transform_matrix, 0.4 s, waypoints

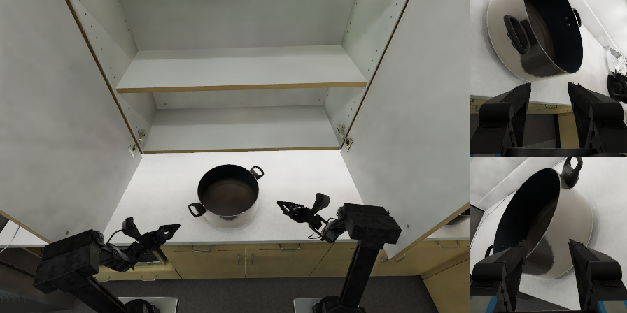R 411 -205 213, 74 59 -31, 24 -67 -71, 45. L 305 227 231, 72 -59 -36, -7 -58 81, 40. Camera -90 -21 1077, 67 1 -74, -1 -100 -3
right matrix: 0.625 0.237 0.744 0.411 -0.451 -0.668 0.592 -0.205 0.637 -0.705 -0.311 0.213; gripper: 0.045
left matrix: 0.686 -0.067 0.725 0.305 0.562 -0.585 -0.586 0.227 0.463 0.809 -0.363 0.231; gripper: 0.040

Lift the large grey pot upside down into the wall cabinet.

right matrix: 0.665 0.167 0.728 0.566 -0.658 -0.329 0.677 -0.174 0.353 -0.929 -0.109 0.157; gripper: 0.046
left matrix: 0.682 0.101 0.724 0.353 0.719 -0.274 -0.639 0.219 0.134 0.957 -0.259 0.172; gripper: 0.042
